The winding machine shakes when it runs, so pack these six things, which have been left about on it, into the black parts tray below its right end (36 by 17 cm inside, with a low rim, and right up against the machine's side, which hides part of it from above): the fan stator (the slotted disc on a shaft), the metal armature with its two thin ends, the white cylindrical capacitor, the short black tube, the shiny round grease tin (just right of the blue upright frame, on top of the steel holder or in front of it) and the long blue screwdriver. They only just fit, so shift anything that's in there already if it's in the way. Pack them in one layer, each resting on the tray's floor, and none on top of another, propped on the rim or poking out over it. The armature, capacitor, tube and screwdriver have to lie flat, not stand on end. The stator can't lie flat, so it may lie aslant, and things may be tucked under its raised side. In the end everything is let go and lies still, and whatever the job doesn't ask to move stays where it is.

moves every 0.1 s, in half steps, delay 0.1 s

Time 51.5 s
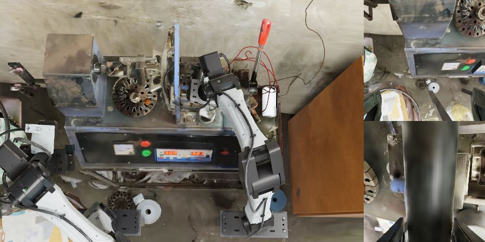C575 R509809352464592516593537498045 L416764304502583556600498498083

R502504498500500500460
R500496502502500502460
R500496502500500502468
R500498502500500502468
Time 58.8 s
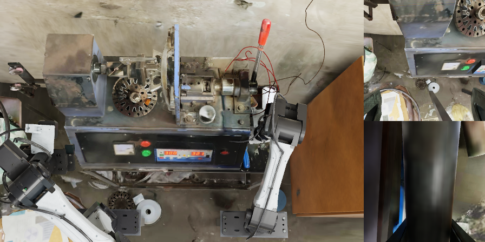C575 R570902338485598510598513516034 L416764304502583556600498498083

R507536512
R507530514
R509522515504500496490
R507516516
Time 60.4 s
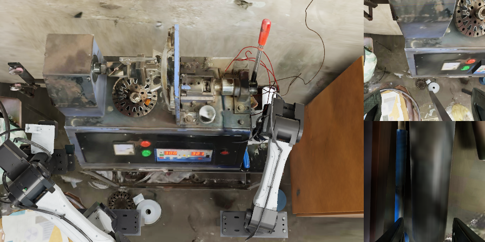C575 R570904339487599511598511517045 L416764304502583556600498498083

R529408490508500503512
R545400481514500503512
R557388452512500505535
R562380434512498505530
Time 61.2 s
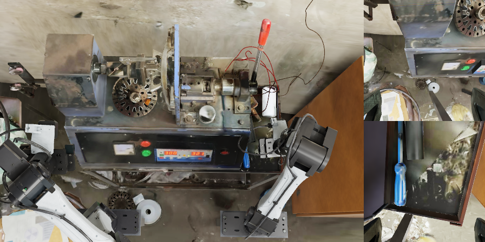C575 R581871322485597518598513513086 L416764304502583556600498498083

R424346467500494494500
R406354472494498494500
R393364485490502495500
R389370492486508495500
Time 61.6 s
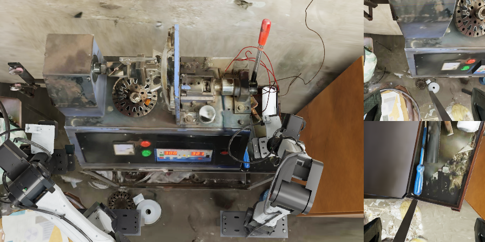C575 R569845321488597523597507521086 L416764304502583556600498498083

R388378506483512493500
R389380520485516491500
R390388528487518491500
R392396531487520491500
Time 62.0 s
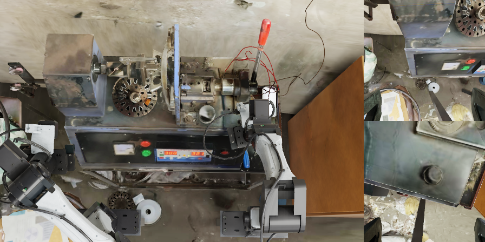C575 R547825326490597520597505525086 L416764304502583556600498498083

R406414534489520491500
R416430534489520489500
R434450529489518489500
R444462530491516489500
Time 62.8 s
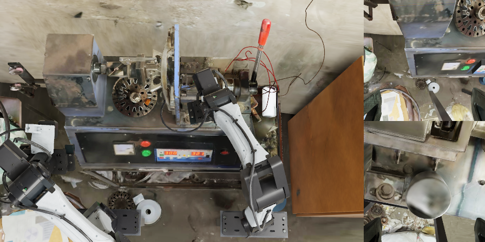C575 R520810339495599514598502519086 L416764304502583556600498498083

R505486510504504496500
R505484510506502498500
R505486508506502498500
R505486508504502498500
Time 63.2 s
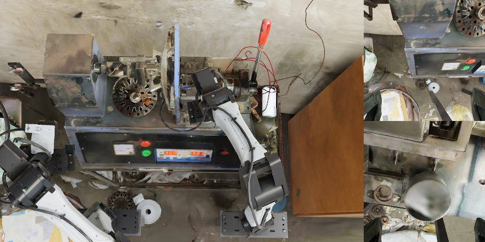C575 R520811339496599514599502517086 L416764304502583556600498498083

R505488508
R504488506
R505486508506502498500
R505486508506502498500
R505486508
R505488508
R504488506
R504488506
R504488506
R504488506
R502488506
R502488506
R502488506
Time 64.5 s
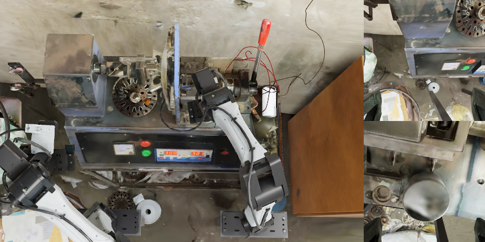C575 R520811339497599514599501517086 L416764304502583556600498498083

R502488506
R500488506
R500488506
R500488506
R500488504
R500488506
R500488504
R500488504
R500508504
R498526504502500498500
R500542506
R499554508
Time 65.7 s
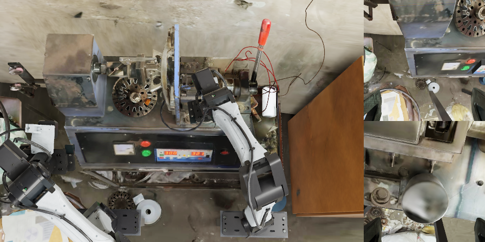C575 R521812339497599515599500516086 L416764304502583556600498498083

R501556510
R501550512
R501538512
R503532512
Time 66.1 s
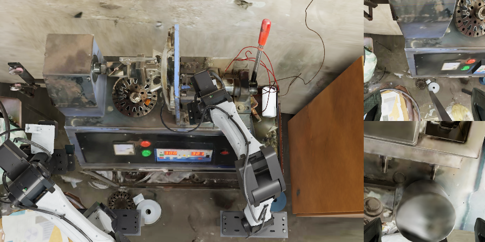C575 R520819340498599514599500516086 L416764304502583556600498498083

R505524508504498500488
R506518504502498500488
R506514502502500498494
R506510504
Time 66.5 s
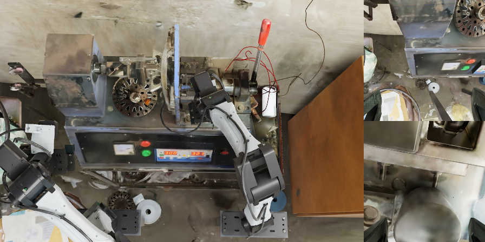C575 R520821341498599515599500516075 L416764304502583556600498498083

R506510502
R506510500
R504508500498500500460
R500506500498500500460
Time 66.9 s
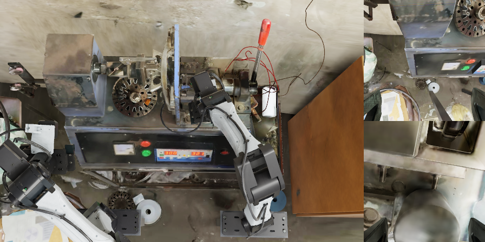C575 R520821341498599516599500516065 L416764304502583556600498498083

R500506498498500500460
R500506498498500500460
R502508498498500500460
R502506500498500500460
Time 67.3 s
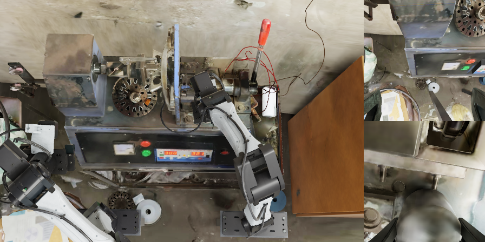C575 R520821341498599516599500516053 L416764304502583556600498498083

R502474500504500502490
R502440500508500503490
R520440477506500504490
R535444458502500506490
R560466442505502508490
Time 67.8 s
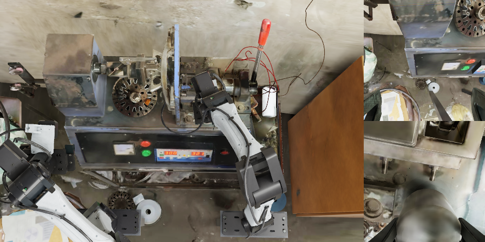C575 R521817340497599517599500516053 L416764304502583556600498498083

R576496433502502506490
R601520425500504504490
R610528430504504504490
R620542444508504503490
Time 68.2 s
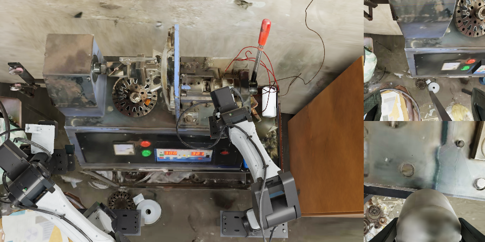C575 R535817326497599515599501512053 L416764304502583556600498498083

R627554455510502503490
R625574479508498503490
R622588498508496503490
R612598532512492503490
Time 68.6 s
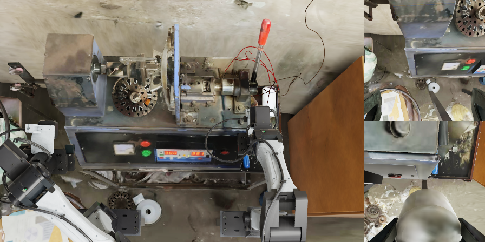C575 R557828315498599512600501502053 L416764304502583556600498498083

R606608555514490503490
R590614580516490501490
R581616597518490499490
R570612620520492497490
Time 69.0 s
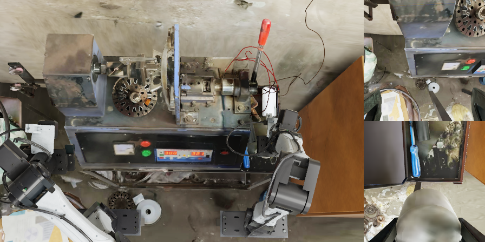C575 R574848317496600507600504499053 L416764304502583556600498498083

R565612630522496495490
R553610627520498495490
R546610615514500497490
R537600598510502497490
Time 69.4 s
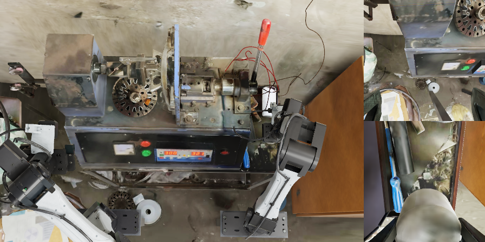C575 R582868334498599511600502501053 L416764304502583556600498498083

R532592582508502497490
R522578559506502498490
R517572541
R511558521
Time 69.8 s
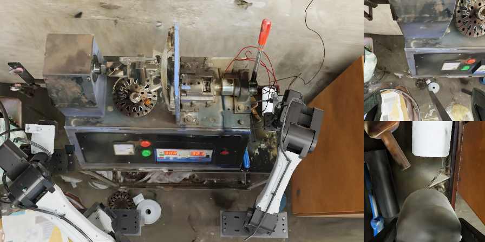C575 R587884347499599514600501500053 L416764304502583556600498498083

R507548512
R504528506
R504514504
R504506506
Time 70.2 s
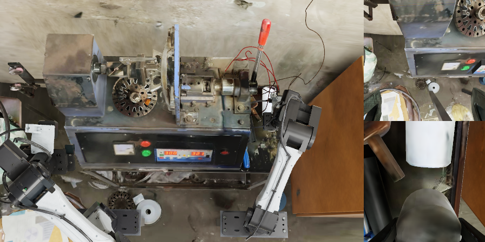C575 R588891349500599514600500500053 L416764304502583556600498498083

R504504506
R504504504
R502504502
R502506500
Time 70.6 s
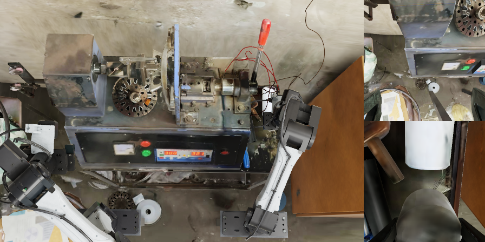C575 R588891350500599515600500500053 L416764304502583556600498498083

R502506500
R502506500
R502506500
R502506500
R502506498
R502504498
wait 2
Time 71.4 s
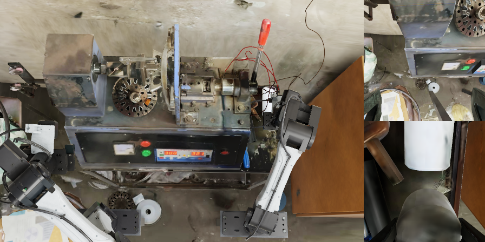C575 R588891350500599515600500500053 L416764304502583556600498498083

hold
R504510502502502502490
R508520503504504502490 L500498502
R506534504 L500498502
R504542502504504504490 L500498500
R504546504 L498498500
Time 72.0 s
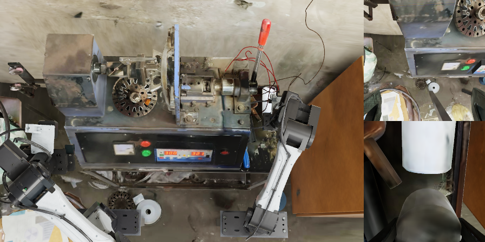C575 R588895350500599515600500499053 L416764304502583556600498498083

R504548506
R503542508
R501536510
R501526508
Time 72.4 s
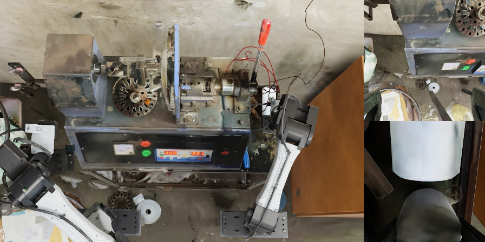C575 R589903349500599516600500498053 L416764304502583556600498498083

R501520508
R498512502
R495514492498500504490
R493512488498498502514
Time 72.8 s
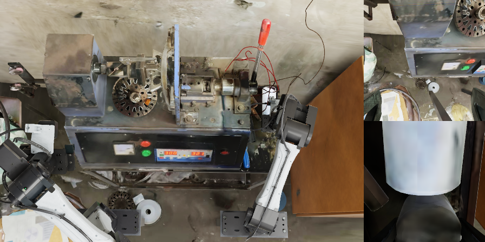C575 R589905351500599517600500498053 L416764304502583556600498498083

R491510491496496500513
R491510491496496500512
R493508490 L500500500
R502480496498500502500
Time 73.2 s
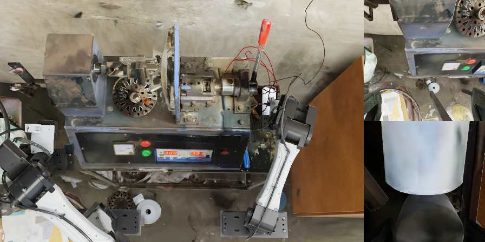C575 R589906351500599517600500498065 L416764305502583556600498498083

R504456500500502504500
R504446498
R500436504 L500502498
R503426510504500502512
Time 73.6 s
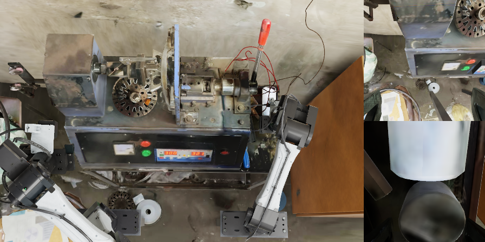C575 R589903349500599515600501498065 L416764305502583556600498498083

R500424504502500502512
R497412490506502502518
R495400478510502501513
R488388449510506501474
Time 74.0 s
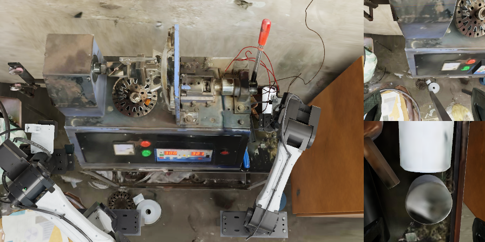C575 R588893348500599517600500498085 L416764305502583556600498498083

R490380437514508501468
R481368421516510499483 L496502498500498500500
R474360416518512499500 L488500497500496500500
R458358415518514497500 L478498496500490500500
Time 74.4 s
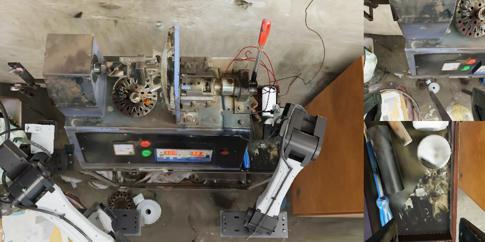C575 R584875333501598518600501494057 L416764305502583556600498499083

R448360415518514497500 L468498494500486500500
R429366425520516499500 L458496495500482500500
R409370432520518499500 L449492493502480502500
R390378443518520503500 L439488492502476502500
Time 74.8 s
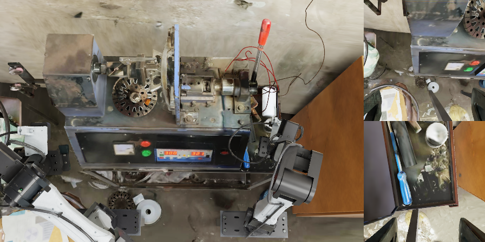C575 R576852319504595530599499487057 L411764303499583556600497506083

R380386448516524505500 L433486491502474504500
R373398459517530507500 L433486493502474504500
R373408461515534507500 L437488492502474504500
R376420470512540505500 L443490494502478504500
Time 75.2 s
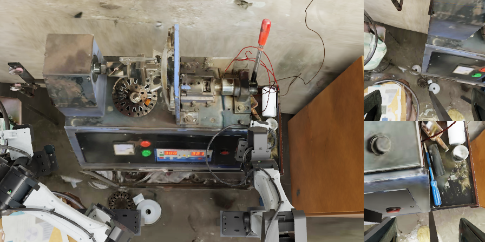C575 R552831317502589546599504487057 L402763301491583555598497520083

R381416490518546503500 L447490494500480504500
R380416510526550504500 L456490495500484504500
R381420520530552504500 L462490497500486504500
R382426530534552504500 L474492498500490504500
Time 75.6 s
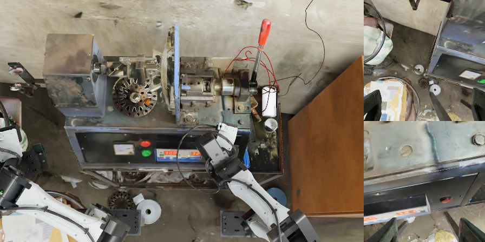C575 R525818316503585552597509480057 L396763300486583554596497529083

R376426538540550503500 L482494499500492504500
R373428545544546505500 L486494499502494504500
R371430545546542505500 L486494499502496504500
R373432547547538507500 L488494501
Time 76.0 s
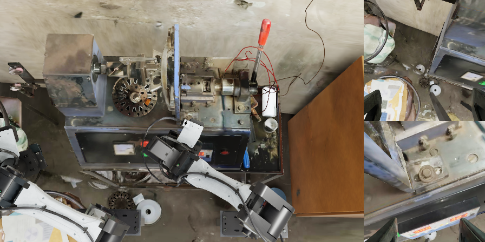C575 R498809321510576564592517465057 L394763300485583554595497531083

R375434547546536505500 L490494501
R387442544544534503500 L490494501
R401450541542530501500 L490496501
R428462539538526495500 L490496501
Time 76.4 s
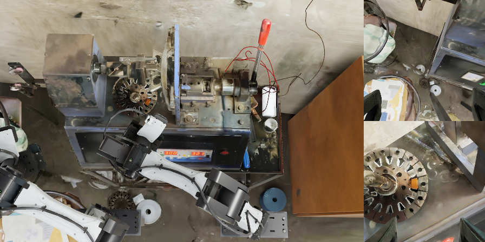C575 R471802330514563576584533457057 L394763300485583553595497531083

R446468538534522494500 L490494501
R477480538525516490500 L492496501
R494488534519512489500 L492496501
R511490521513506487500 L492496501
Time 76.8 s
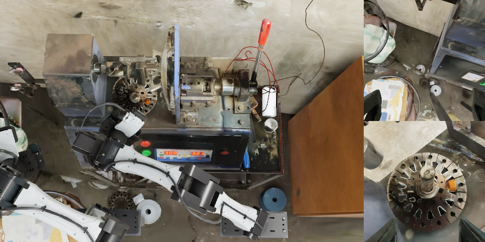C575 R458801336520554582579541454057 L394763300484583554595497531083

R515486513511504489500 L492496501
R517486507509504489500 L492496501
R514486505507502491500 L492496501
R514486505507502491500 L494496500
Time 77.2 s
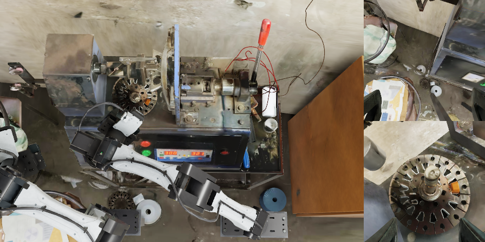C575 R457801337521552583579541454057 L394762300484583554595498532083

R514488505507502491500 L496498500
R514488505507502491500
R514488505507502491500
R516488505507502489500
R516488505507502489500
R516488505507502489500
R514488505507502489500
R514488505507502491500
R512490503505502492500
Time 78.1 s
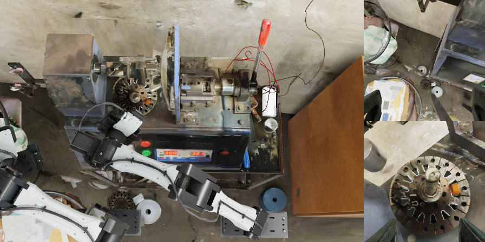C575 R458800337521551583579541455057 L393762300483582554595498532083

R512492503503502492500
R512492503504502494500
R512492503504502494500
R510492503504502494500
R512492503504502494500
R510492503504502494500
R510492503504502494500
R510492503504502494500
R510492503504502494500
R510492503504502494500
R510494503504502494500
